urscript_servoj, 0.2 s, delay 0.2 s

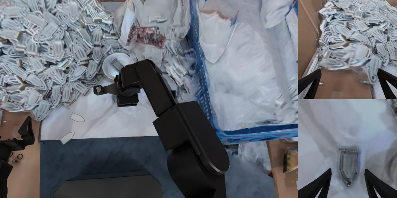R joints -58 17 56 -44 -27 74 51, 524 -136 23, -3 22 -98, 100 9 -1, 58. L joints -4 -5 0 104 4 1 -31, 451 220 71, 94 -2 -35, -2 -100 -1, 99. Camera 326 -181 685, 27 -7 -96, -8 -100 5
servoj([-1.0069, 0.2926, 0.9744, -0.7698, -0.4681, 1.2925, 0.8863]) # right
rq_move(107) # right
servoj([-0.0621, -0.0873, 0.0048, 1.8170, 0.0785, 0.0117, -0.5421]) # left
rq_move(2) # left

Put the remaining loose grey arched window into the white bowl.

servoj([-1.0127, 0.2753, 1.0322, -0.7416, -0.3960, 1.2686, 0.7800]) # right
rq_move(104) # right
rq_move(1) # left
